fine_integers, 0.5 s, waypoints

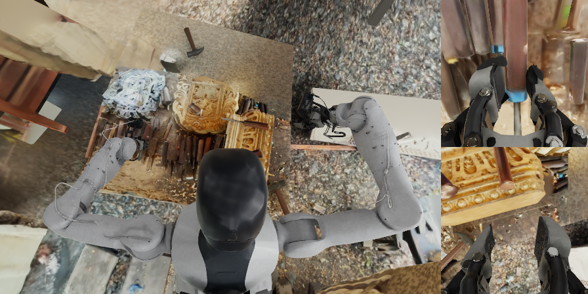R 441 -308 340, 30 64 -71, 91 -42 0, 49. L 465 392 74, 48 -10 -87, -20 -98 0, 22. Camera -21 9 1240, 36 0 -93, -2 -100 0
44091,-30782,34026,-21704,-13875,-9025,4910,46512,39201,7396,29704,-3048,7836,2225

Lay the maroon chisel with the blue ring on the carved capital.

44090,-30761,34052,-21704,-13870,-9029,5049,44176,22790,18365,27491,-8954,7324,0
